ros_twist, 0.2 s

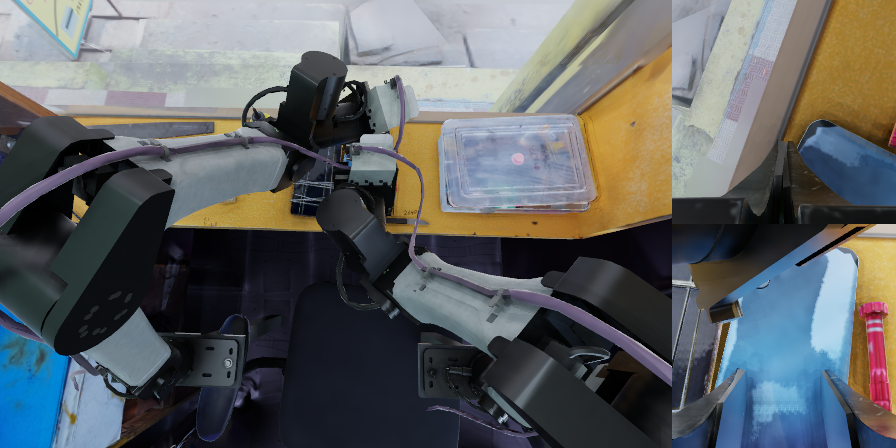R 320 -45 28, 93 2 -37, 3 -100 1, 41. L 417 -68 36, 46 -75 -48, -88 -34 -33, 0. Camera 115 -21 570, 21 3 -98, 4 -100 -3

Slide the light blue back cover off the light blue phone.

right_twist: {linear: {x: -0.015, y: -0.011, z: 0.000}, angular: {x: -0.01, y: 0.00, z: 0.02}}
right_gripper: {position: 0.041}
left_twist: {linear: {x: 0.000, y: 0.000, z: -0.020}, angular: {x: 0.03, y: 0.04, z: 0.00}}
left_gripper: {position: 0.000}
